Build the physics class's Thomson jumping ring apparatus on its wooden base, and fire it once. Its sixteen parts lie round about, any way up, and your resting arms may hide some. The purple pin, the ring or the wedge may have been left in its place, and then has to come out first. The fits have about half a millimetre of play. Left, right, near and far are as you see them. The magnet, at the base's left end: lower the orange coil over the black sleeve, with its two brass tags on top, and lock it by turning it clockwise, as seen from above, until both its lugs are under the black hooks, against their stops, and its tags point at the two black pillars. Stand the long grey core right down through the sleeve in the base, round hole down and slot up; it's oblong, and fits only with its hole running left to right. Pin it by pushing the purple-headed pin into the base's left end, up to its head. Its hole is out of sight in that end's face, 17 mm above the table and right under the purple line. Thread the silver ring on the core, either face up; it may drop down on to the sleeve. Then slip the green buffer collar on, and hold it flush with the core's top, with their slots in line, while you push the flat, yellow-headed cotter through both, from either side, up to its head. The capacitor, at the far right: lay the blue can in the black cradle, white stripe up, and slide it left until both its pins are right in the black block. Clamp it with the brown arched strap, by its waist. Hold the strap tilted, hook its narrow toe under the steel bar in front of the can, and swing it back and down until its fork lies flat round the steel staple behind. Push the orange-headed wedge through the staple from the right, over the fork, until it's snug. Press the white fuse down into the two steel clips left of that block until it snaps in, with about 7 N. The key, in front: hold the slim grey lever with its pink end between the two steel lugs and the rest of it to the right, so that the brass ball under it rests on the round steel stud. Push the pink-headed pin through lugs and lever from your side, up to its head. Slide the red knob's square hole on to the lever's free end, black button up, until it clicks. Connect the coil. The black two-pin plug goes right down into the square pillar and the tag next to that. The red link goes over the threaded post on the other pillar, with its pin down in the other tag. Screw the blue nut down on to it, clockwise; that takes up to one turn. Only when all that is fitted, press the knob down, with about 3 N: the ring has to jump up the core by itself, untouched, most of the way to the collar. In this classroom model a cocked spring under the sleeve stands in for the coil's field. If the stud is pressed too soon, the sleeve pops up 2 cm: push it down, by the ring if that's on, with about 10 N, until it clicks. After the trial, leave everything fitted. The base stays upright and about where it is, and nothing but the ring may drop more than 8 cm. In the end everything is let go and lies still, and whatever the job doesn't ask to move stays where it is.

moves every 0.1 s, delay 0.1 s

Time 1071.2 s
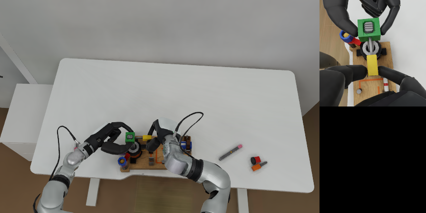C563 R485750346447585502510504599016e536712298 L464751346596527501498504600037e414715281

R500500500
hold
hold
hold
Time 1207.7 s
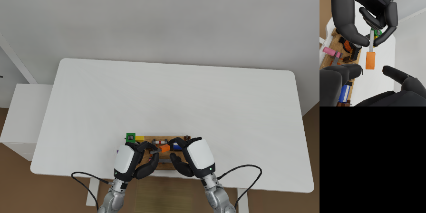C563 R505736330430552548489425565034e553736244 L490738330584521551477429567005e433752248

R493508502
R494507502
R494507502
R494507503
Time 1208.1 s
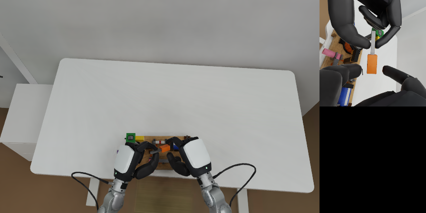C563 R503738331430553548489426566034e552737246 L490738330584521551477429567005e433752248

R495505503
R496504502
R496504502
R497503501
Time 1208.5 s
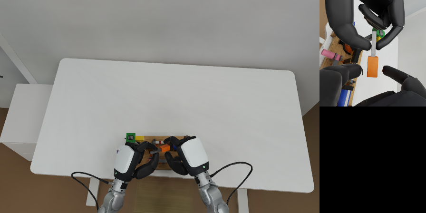C563 R501739332430554547488426567034e551738247 L490738330584521551477429567005e433752248

R499502501
R499501500500500500463
R499500500500500500463
R499500499500500500489
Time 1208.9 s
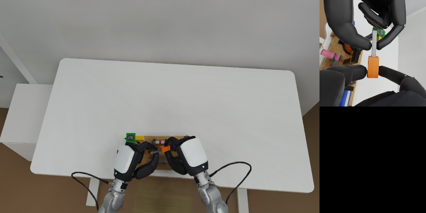C563 R501740333430554547489427567017e551738247 L490738330584521551477429567006e433752248

R499500499500500500489
R499500499500500499489
hold
hold
hold
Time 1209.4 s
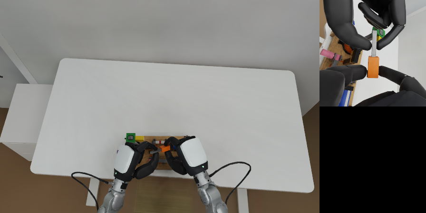C563 R501740333431554548489426567017e551738247 L490738330584521551477429567006e433752248

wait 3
L500501500500500500526
L500500500500500500526
L500500500500500500513
L500500500500500500505
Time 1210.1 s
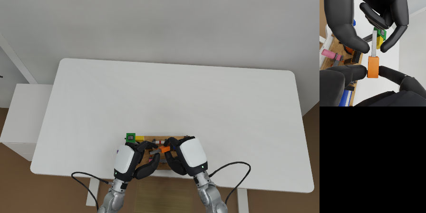C563 R501740332431555547488427567017e551738247 L490738330584521551477429567019e432752247

L492499496
L485497491
L479493488
L478489488
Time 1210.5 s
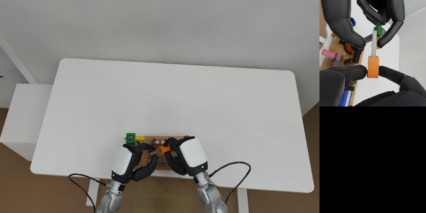C563 R501740332431555547488427567017e551738248 L486739327583523551478430568019e430750245

R508500514497502499490 L478493494500498504500
R515501527494503496490 L477497500498496509500
R520503534491504495490 L478501504497495511500
R526510533489506494490 L477503505496494512500
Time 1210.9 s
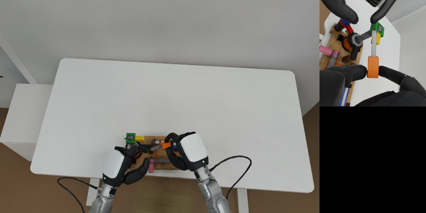C563 R504740340434561545485432572017e552737255 L478738326579533552484429569019e425746241

R530516531487507494490 L476504506495494513500
R531517530487507494490 L476504506495494513500
R532519529487507494490 L475505506496493513500
R533520527488507493490 L474506506496493514500
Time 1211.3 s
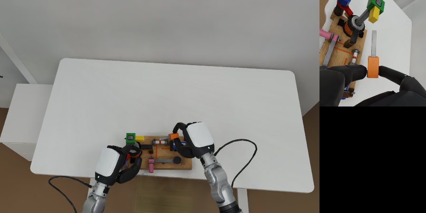C563 R513746349442572539485444582017e554734263 L471740327570548554491431572019e421743241

R531521524488507493490 L474505506496493514500
R530523521487506493490 L473505507496493514500
R531525520487506493490 L472505507496493515500
R531524518488506493490 L473505507497493515500
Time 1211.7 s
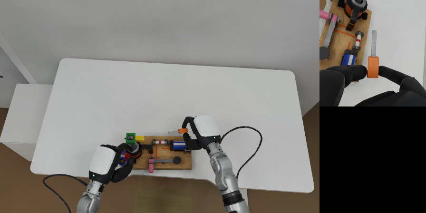C563 R522753355450581531486457589017e554731270 L465743328560560554498434576019e418740241

R530525515488506493490 L472505507497493515500e495496504
R531526514488507492490 L471504508497492515500e495496505
R531525514489506492490 L472502508498492515500
R531526511489506492490 L472502508498492515500
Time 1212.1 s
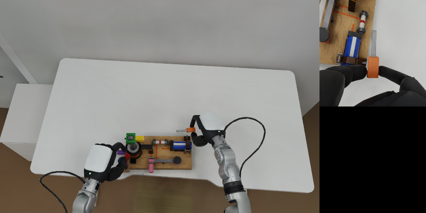C563 R531764360460589520489473596017e553727277 L457746329544573553505439579019e415737243

R530529508488506493490 L471503508497492515500
R529530506488506493490 L470502508497492516500
R529531502489506493490 L468502508497492517500
R528533498489506493490 L467504508497492517500e494493510
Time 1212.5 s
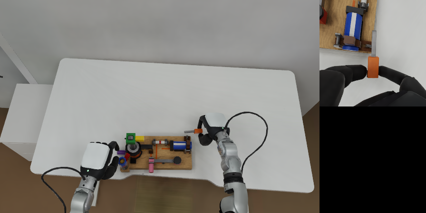C563 R539773361467594510492486599017e550725282 L451747330529581551510445583019e413735246

R523526498492505494490 L471503508498492514500e497497508
R517520497495504495490 L467503509498491516500
R513517496496503496490 L463505509496490520500
R505513501498502498490 L459506510495489522500
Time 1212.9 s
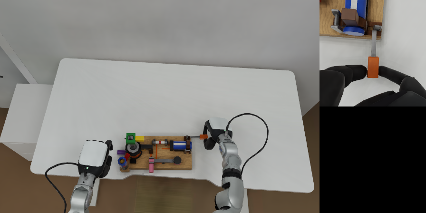C563 R544784358473596503495496600017e546724287 L442750332507588546517453587019e410731250

R501511504 L458506510495489522500
R502505505 L459507509496489521500
R505500503 L463505508497490519500e499497511
R505497503 L467502507498491516500
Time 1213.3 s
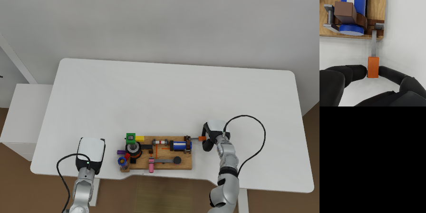C563 R543787358472596502496497600017e543724289 L434754333486591540519463591019e409729255

R504496503 L475497507500494511500
R505497502 L478496506501495509500
R504496503 L479495507501495509500
R503496502 L479493508502494509500
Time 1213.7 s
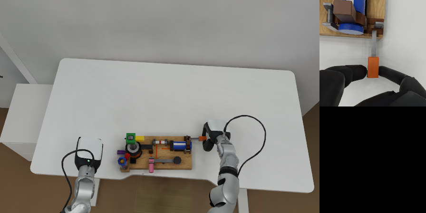C563 R543786359473596502496497600017e543724289 L430756334476590536520468593019e409729257

R502497502 L479493507502495509500
R500498501 L479494506502495508500
L480494507502495508500
L481493508502495508500
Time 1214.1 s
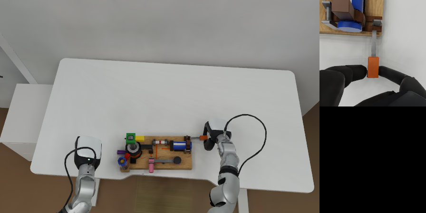C563 R544786359474597502496496600017e543724289 L426757334468589534520472594019e409728259

L483491507502495506500
L486491506503496504500
L488490505504497503500
L489490506504497503500
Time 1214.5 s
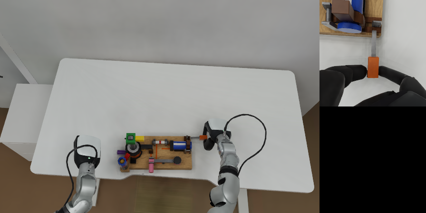C563 R544785359474596503496496600017e543724289 L425757335466588532520473594019e409728260

L489489506504497502500
L489489506504497502500
L491492504503497502500
L494494503502498501500
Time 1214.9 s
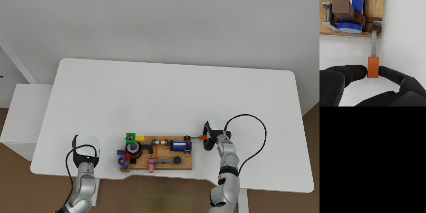C563 R544786359474596503496496600017e544724289 L423756336464587534519472594019e409728260

L496496502
L498498501
hold
hold
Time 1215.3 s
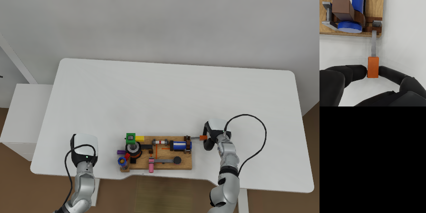C563 R544786359474596502496496600017e544724289 L422755336463586534518470594020e409728260

hold
hold
R498501501499500500490
R497502503498501501490
